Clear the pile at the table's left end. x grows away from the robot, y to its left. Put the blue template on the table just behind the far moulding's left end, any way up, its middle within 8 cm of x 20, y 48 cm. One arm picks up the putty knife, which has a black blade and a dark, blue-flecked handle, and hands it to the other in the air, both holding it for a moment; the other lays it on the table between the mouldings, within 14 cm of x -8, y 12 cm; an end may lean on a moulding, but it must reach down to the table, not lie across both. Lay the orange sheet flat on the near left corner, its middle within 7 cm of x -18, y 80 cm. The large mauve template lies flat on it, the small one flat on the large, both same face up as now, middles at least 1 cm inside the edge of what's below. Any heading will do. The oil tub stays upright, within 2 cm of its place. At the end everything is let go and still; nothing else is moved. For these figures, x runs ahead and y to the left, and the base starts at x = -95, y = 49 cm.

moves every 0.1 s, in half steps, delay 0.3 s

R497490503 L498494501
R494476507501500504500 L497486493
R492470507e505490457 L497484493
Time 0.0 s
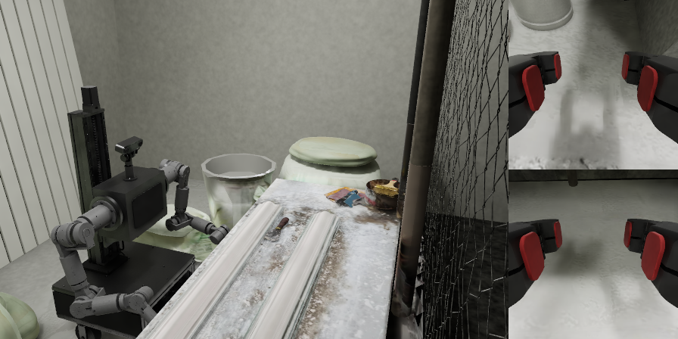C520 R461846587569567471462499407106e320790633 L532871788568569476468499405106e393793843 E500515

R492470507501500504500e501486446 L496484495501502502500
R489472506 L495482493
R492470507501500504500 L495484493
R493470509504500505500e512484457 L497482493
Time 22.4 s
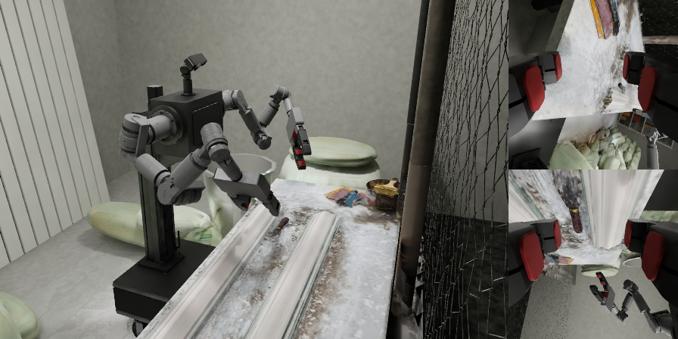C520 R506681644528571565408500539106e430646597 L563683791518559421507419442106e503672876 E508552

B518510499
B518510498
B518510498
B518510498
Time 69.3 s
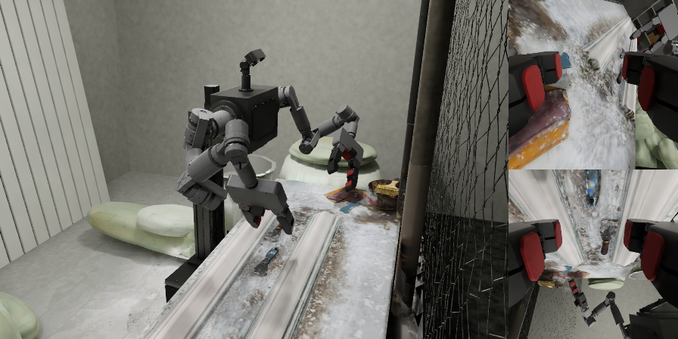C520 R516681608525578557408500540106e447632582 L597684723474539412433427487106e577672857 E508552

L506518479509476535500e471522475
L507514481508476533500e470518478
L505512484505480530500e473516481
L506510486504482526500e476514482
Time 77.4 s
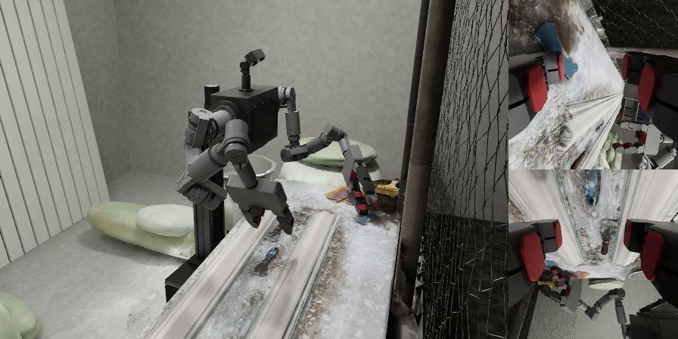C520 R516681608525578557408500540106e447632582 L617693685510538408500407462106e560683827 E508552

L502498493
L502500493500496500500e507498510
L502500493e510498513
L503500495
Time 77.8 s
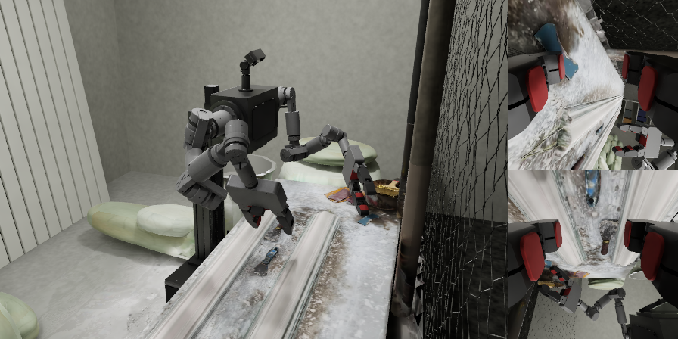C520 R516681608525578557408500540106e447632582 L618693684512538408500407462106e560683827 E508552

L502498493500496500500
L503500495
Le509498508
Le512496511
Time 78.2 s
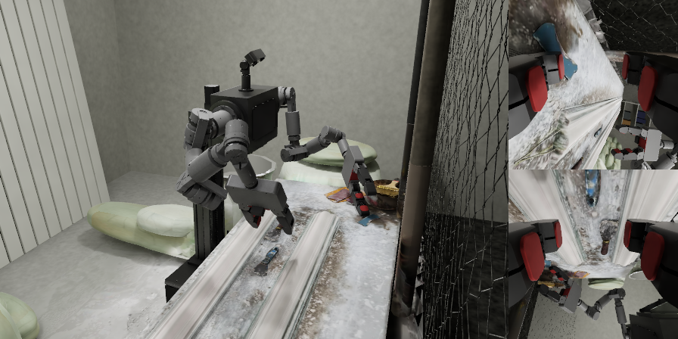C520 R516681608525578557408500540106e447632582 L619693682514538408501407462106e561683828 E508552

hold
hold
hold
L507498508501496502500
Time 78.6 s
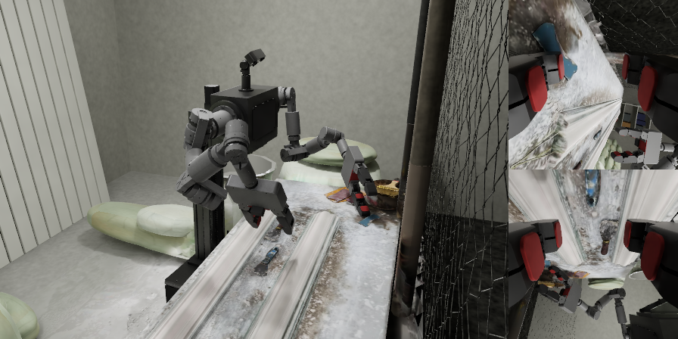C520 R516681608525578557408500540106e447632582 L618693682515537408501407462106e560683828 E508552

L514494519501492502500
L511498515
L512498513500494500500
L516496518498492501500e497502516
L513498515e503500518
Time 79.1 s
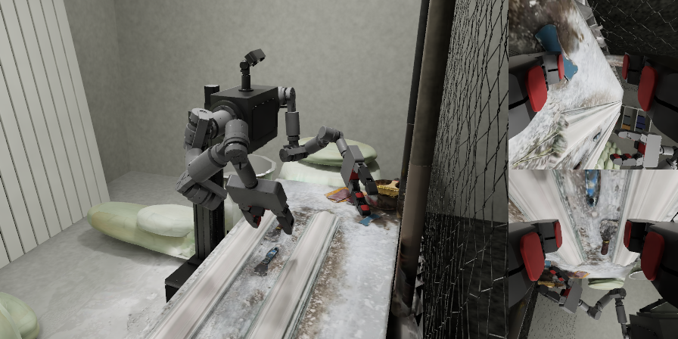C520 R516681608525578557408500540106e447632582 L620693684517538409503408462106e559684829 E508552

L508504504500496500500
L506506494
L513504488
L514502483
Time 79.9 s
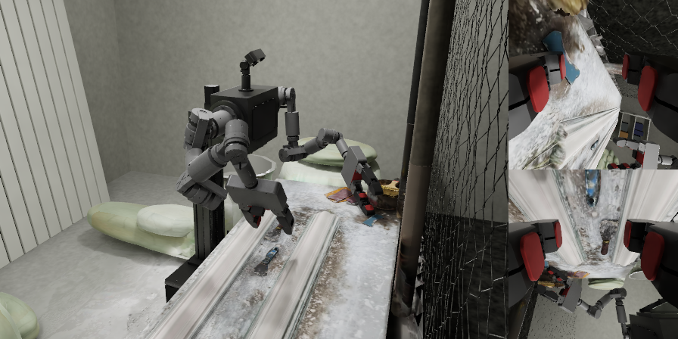C520 R516681608525578557408500540106e447632582 L625694683521537410505407463105e560684828 E508552

L507500489
L505498490
L505498488
L503500489
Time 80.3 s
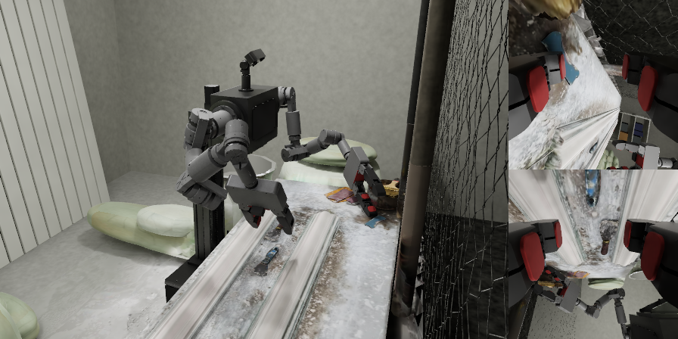C520 R516681608525578557408500540106e447632582 L627694681522537410505407463106e562683828 E508552

L503498491
L501500491e518492505
L501498491e519492507
L503498495502502499500
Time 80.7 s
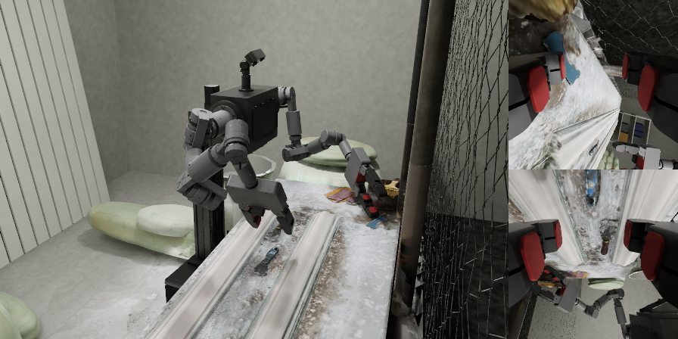C520 R516681608525578557408500540106e447632582 L628694679522537410505407463106e564682827 E508552

L503498495
L503500495
L502498493
L503500491
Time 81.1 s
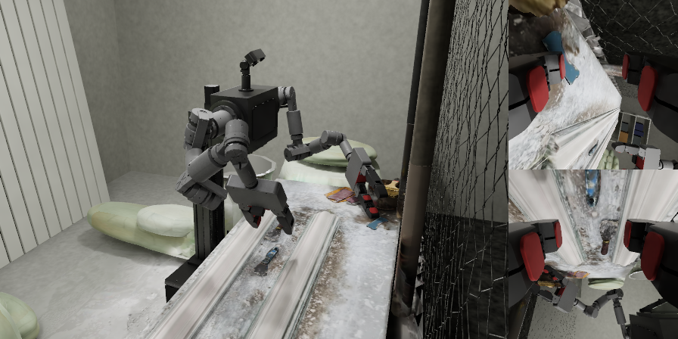C520 R516681608525578557408500540106e447632582 L628693677521538410505408462106e566681827 E508552

L501500491
L502498493
L502498493
L502500493
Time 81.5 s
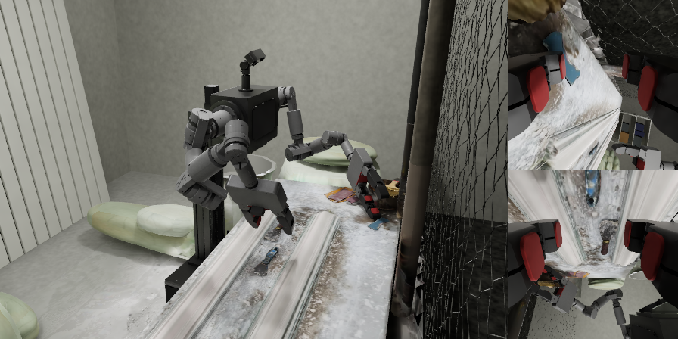C520 R516681608525578557408500540106e447632582 L629694676521538410504408462106e568680826 E508552

L501500496e510496505
Le509496508
hold
hold
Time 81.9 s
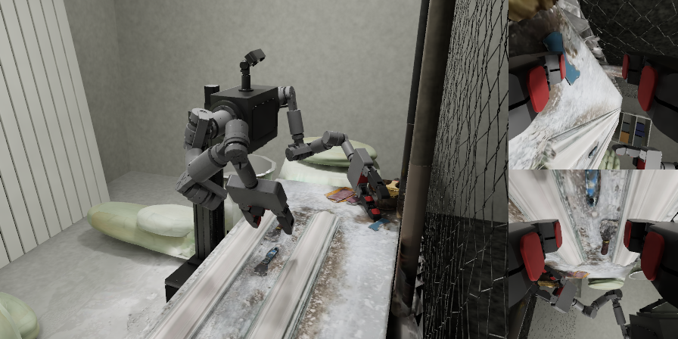C520 R516681608525578557408500540106e447632582 L629694674521538410504407462106e568680825 E508552

hold
L498488501499500498500
L495476504499498496500
L501486491501496497500
L510496478500494500500
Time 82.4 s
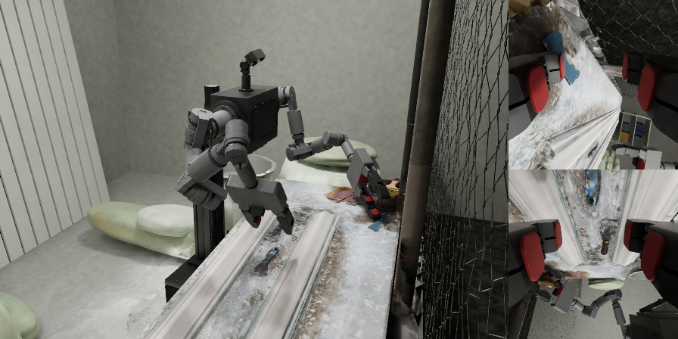C520 R516681608525578557408500540106e447632582 L629694674521538410504408462106e568679825 E508552

L511498474500492500500
L511496474499492498500
L511496474499494498500e505492484
L513498473500494500500e513490488
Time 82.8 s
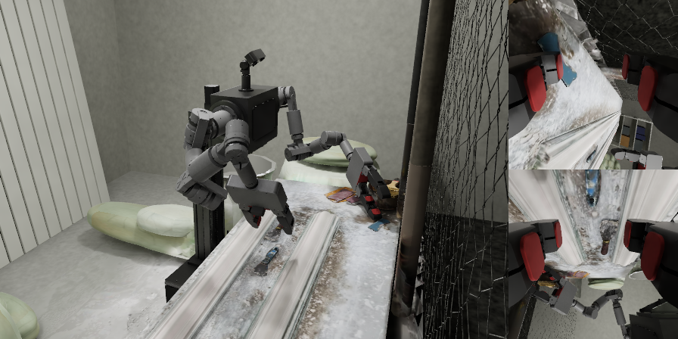C520 R516681608525578557408500540106e447632582 L630692672525538411505408462106e567679821 E508552

L508496485
L508496485499496498500
L510498478499494498500
L510496472500492500500e509488482
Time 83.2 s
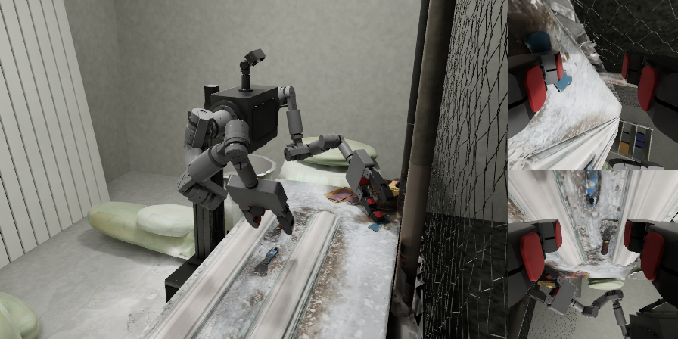C520 R516681608525578557408500540106e447632582 L632693667529539412507408462106e566679817 E508552

L510496472500492500500e519486486
L515496474501494497500
L513496475501494497500
L507494483
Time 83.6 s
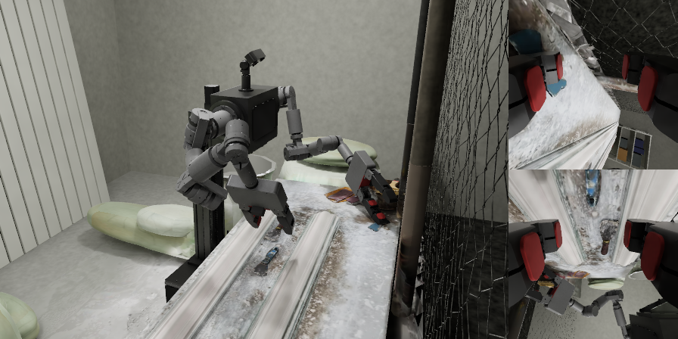C520 R516681608525578557408500540106e447632582 L634693661534538414508408462106e565677812 E508552

L502506493e521494512
L500518500e527496525
L496516501
L491506497
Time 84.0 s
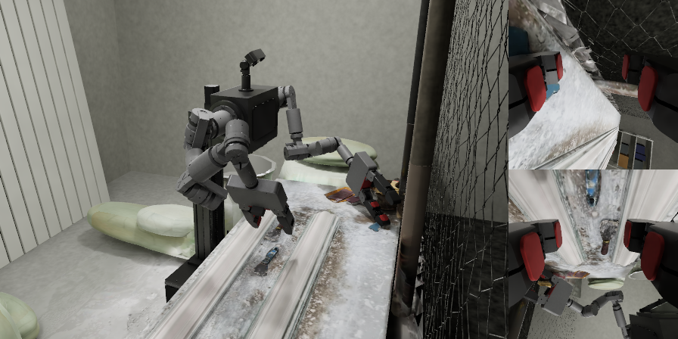C520 R516681608525578557408500540106e447632582 L635693658536538415509408463106e566676810 E508552

L486504494
L481502493e509498508
L482500495e514496510
L489498497
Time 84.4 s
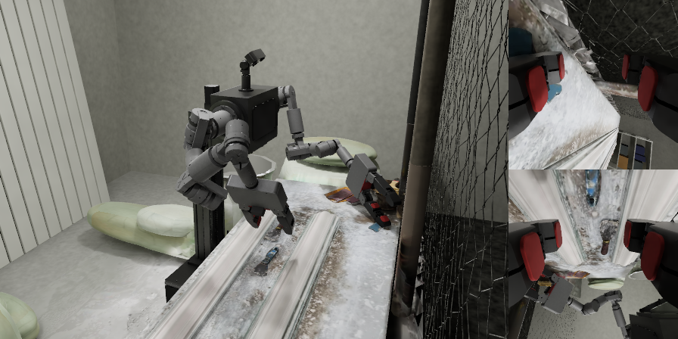C520 R516681608525578557408500540106e447632582 L635694658537538415508408463106e568676812 E508552

L488500495
L488500495
L489500497e506498506
L489500497e511496507
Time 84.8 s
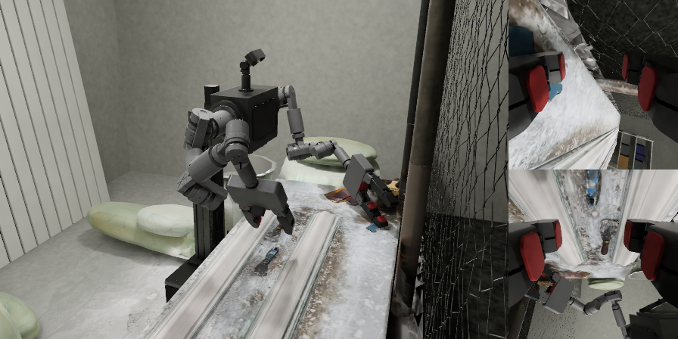C520 R516681608525578557408500540106e447632582 L631694657536538415508408463106e569676812 E508552

L491500497
L492500496
L493500498
L493500498
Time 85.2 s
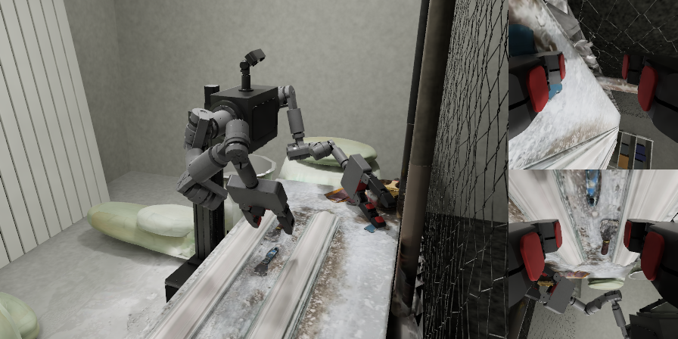C520 R516681608525578557408500540106e447632582 L629694656536537415508408463106e569676812 E508552

L493500498
L491502499
L491500497
L491500497e508498504
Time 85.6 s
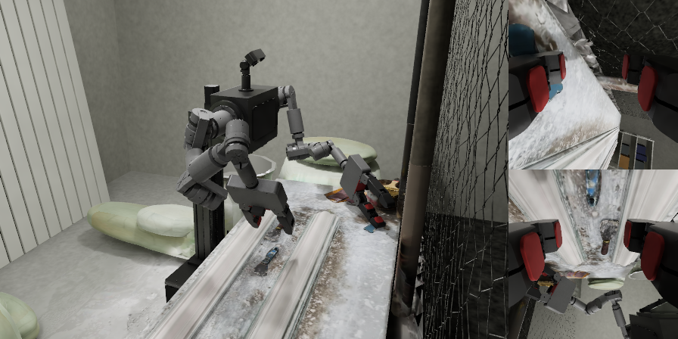C520 R516681608525578557408500540106e447632582 L628694656536538415508408463106e568676812 E508552

L491500499e508498506
L493500498
L493500498
L493500498
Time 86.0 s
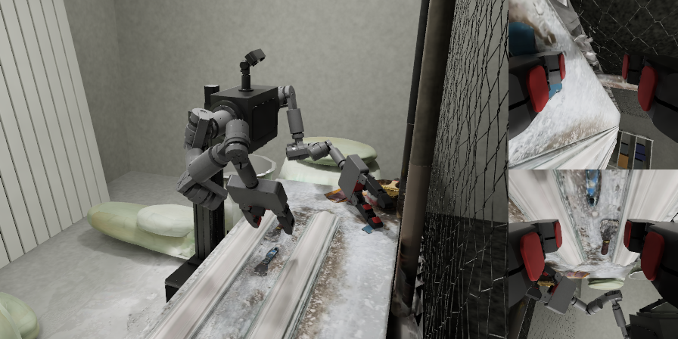C520 R516681608525578557408500540106e447632582 L625694655536538415508408463106e568676812 E508552

L496500499
hold
hold
hold
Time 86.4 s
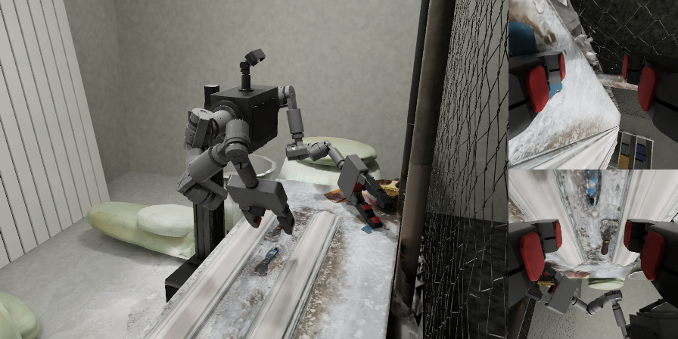C520 R516681608525578557408500540106e447632582 L625694655536538415508408463106e568676812 E508552

L495502497
L490500495
L482500491
L477500486
L482500489
L482500491
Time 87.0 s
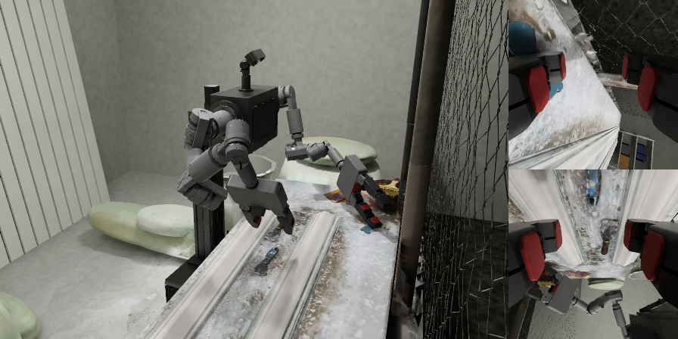C520 R516681608525578557408500540106e447632582 L623694654536538415508408463105e567676811 E508552

L476498489
L483500493
L482500491
L477498486
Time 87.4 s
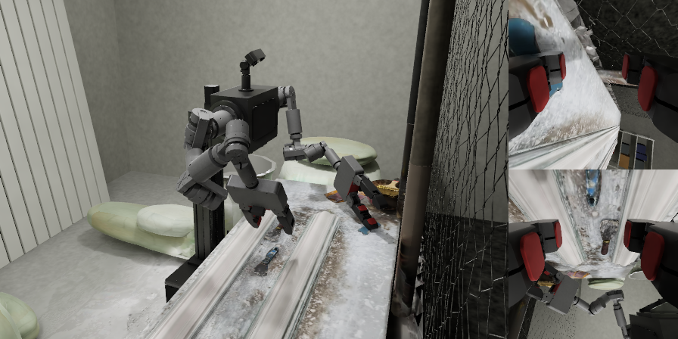C520 R516681608525578557408500540106e447632582 L619694651536538415508408463105e564677809 E508552

L482500491
L481500491e501498497
L477500488e498498494
L484498490
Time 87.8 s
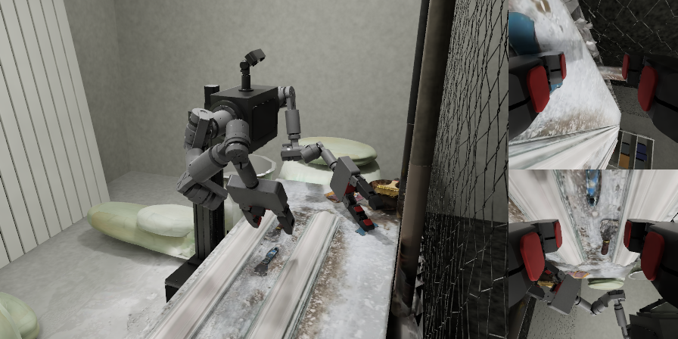C520 R516681608525578557408500540106e447632582 L614694649536537415508408463106e561677806 E508552

L492498494
L492500496
L493500498
L493500498
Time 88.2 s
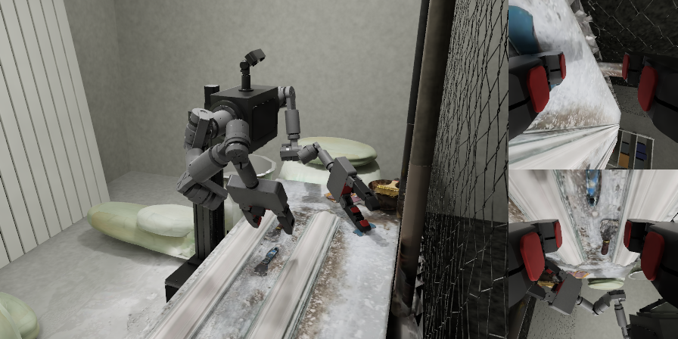C520 R516681608525578557408500540106e447632582 L612694647536537415508408463106e560677805 E508552

L497482497
L499466498
L495452518507510496500
L490442536517520493500
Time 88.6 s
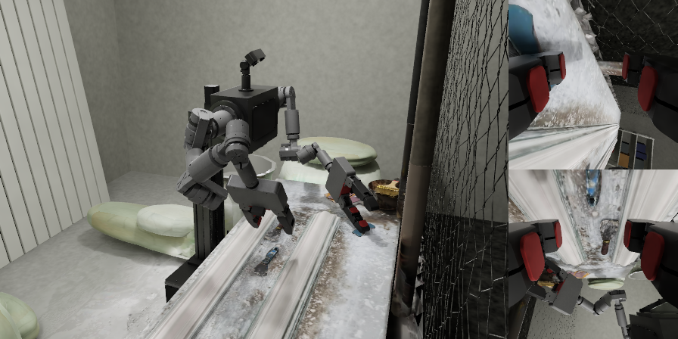C520 R516681608525578557408500540106e447632582 L610694647536538415508408462106e562676805 E508552

L490438543520522492500
L491442547520522492500
L491440545518524490500
L491440545518524490500
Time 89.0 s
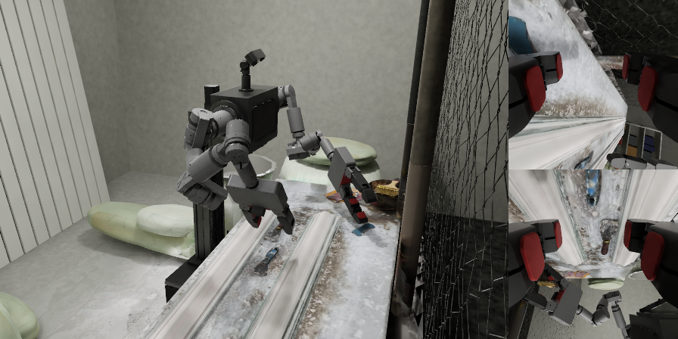C520 R516681608525578557408500540106e447632582 L608682654527547416499413451106e575667805 E508552

L490438543519522492500e562418489
L488438543520522492500e554412485
L491462526511514495500
L498486507
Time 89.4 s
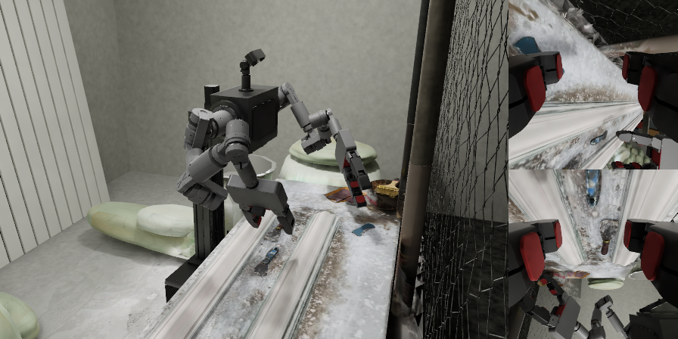C520 R516681608525578557408500540106e447632582 L607671662518555419487419442106e588655805 E508552

L500498500
hold
hold
hold
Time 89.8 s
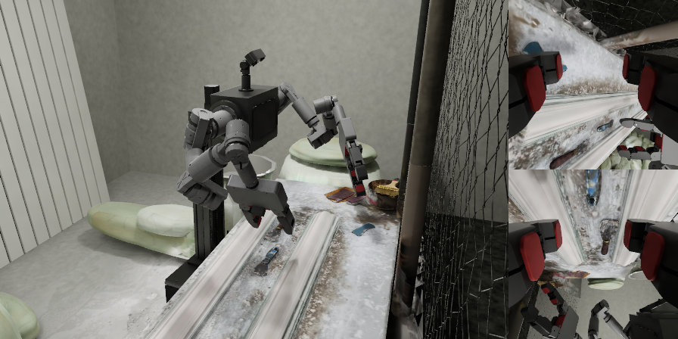C520 R516681608525578557408500540106e447632582 L606666665514558420481422440106e593647804 E508552

L500500500e501496497
L501504502503502497500e501494497
L504510505506506494500e501492496
L505516509508508491500e501492497
L503520510509510489500e503492497
L505524511512512484500e503490497
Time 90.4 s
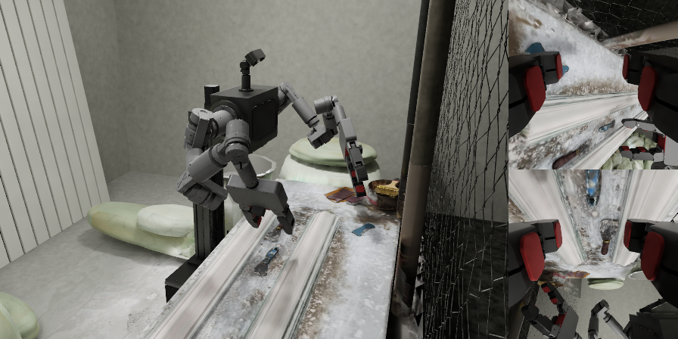C520 R516681608525578557408500540106e447632582 L606668666514560421478424438106e594647804 E508552

L507528517513516481500e503488495
L508530519515518481500e503488495
L506536521517520480500e504484492
L505536524519524480500e505484494
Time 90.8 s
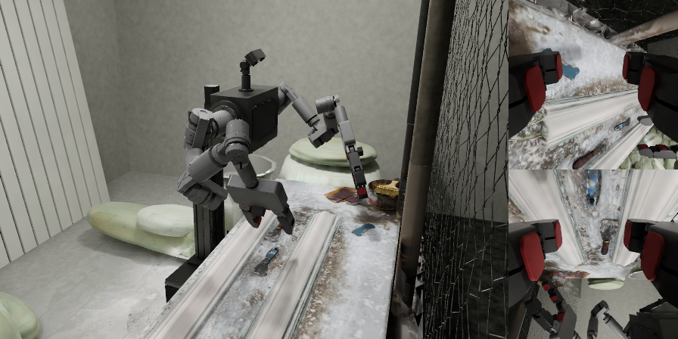C520 R516681608525578557408500540106e447632582 L607673668514565425464433435106e594645803 E508552

L504536528521526479500e504482492
L505536530520528477500e504482492
L506538532520530477500e505482494
L505538536523532478500e505480494
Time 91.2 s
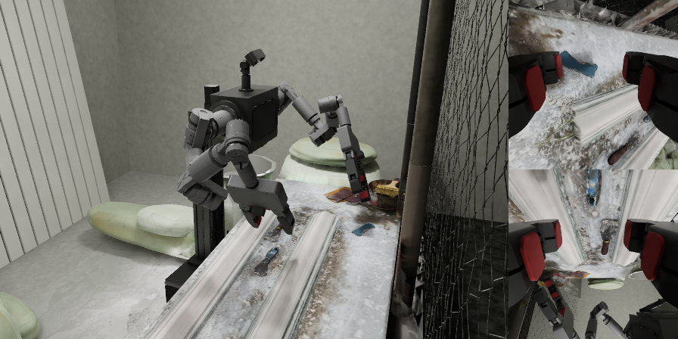C520 R516681608525578557408500540106e447632582 L609680674512573432444449435106e595642802 E508552

L502536539523536478500e504480492
L500534540521538479500e505482494
L499534544521540481500e505480496
L498530547521540481500e505478494
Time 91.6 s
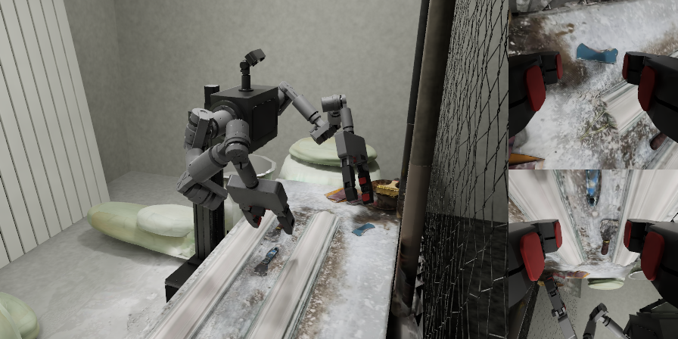C520 R516681608525578557408500540106e447632582 L610689681510581442422470445106e596638801 E508552

L496526547522542483500e504478492
L494526548521544485500e504478492
L492524549519544486500e503480495
L490520549517546488500e503480495
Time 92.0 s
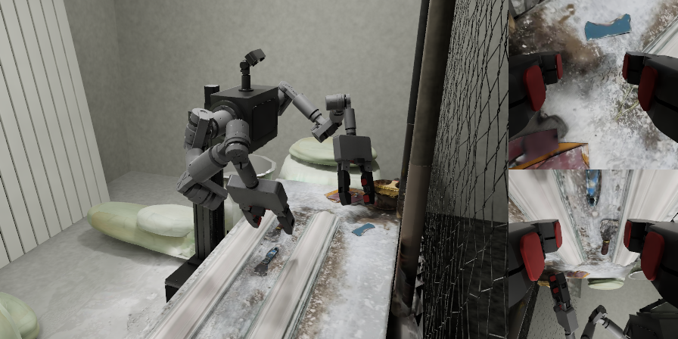C520 R516681608525578557408500540106e447632582 L609696691506588454406489468106e597634800 E508552

L488516550518546490500e502476493
L486512548517544493500e502476493
L486510548515546493500e502478493
L486508548513544494500e503480495
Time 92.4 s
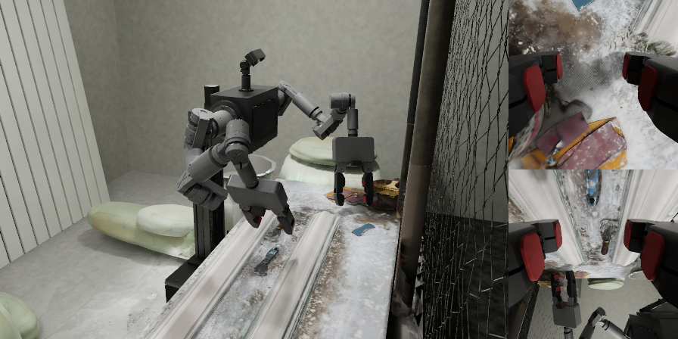C520 R516681608525578557408500540106e447632582 L607700701500594465400500500106e597630799 E508552

L483504545511542496500e501480496
L482502543510542499500e500478494
L483500541510542499500e500478494
L483498539509538501500e500480494
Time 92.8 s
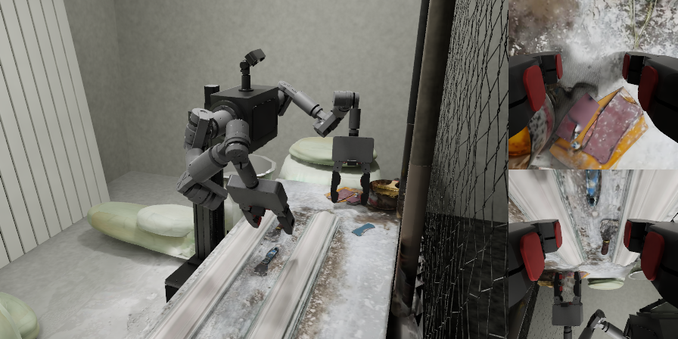C520 R516681608525578557408500540106e447632582 L604702711494597476405502532106e598626797 E508552

L483496534507536502500e501482496
L485496534505534503500e501486496
L484494530505530503500e499488498
L485494528505526503500e499488498
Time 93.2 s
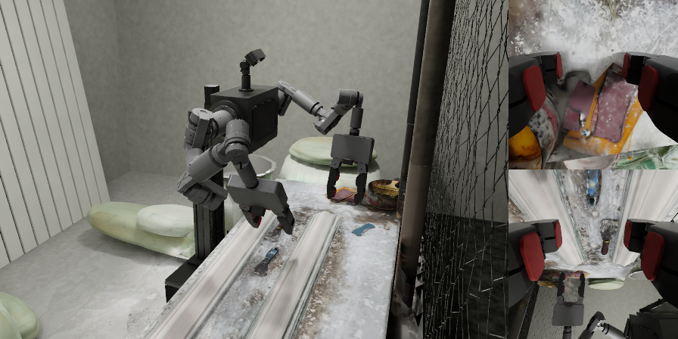C520 R516681608525578557408500540106e447632582 L600702720487598486421498561106e598622796 E508552

L488494523503522501500e502490499
L491496518501520502500e503492501
L491496513501516504500e499492498
L495496510501510502500e499494498
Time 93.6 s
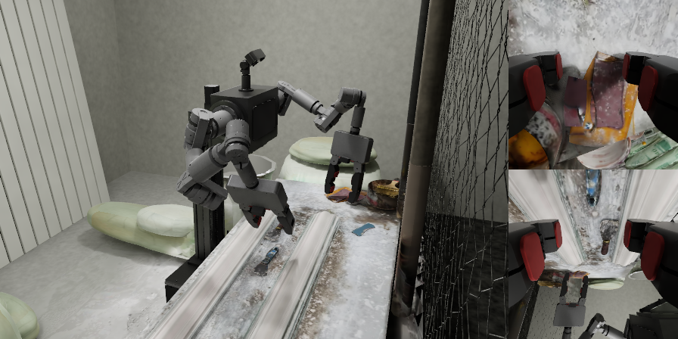C520 R516681608525578557408500540106e447632582 L597701725483598491432495573106e598620796 E508552

L498496507e500498500
Le499498498
hold
hold
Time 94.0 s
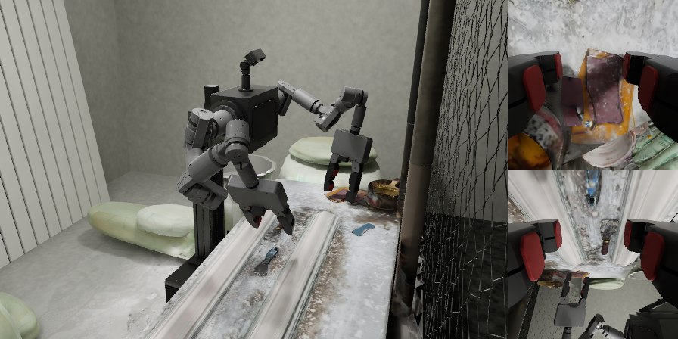C520 R516681608525578557408500540106e447632582 L596701727481598492438494578106e598619796 E508552

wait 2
L499502503
L499504504500502500500
L497506505
L497504505
L497504505
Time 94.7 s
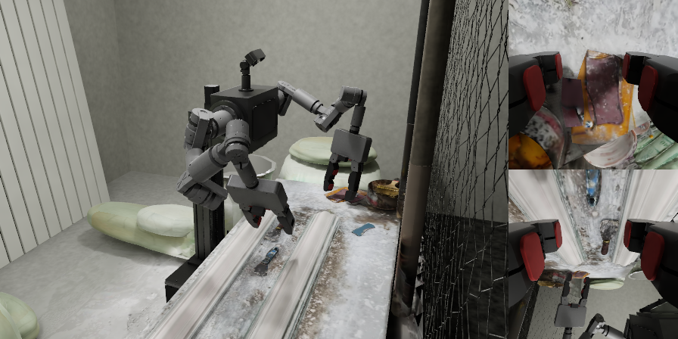C520 R516681608525578557408500540106e447632582 L595701728481598492439495579106e598620796 E508552

L499504504
L497506505
L497506505
L497504505503500501500
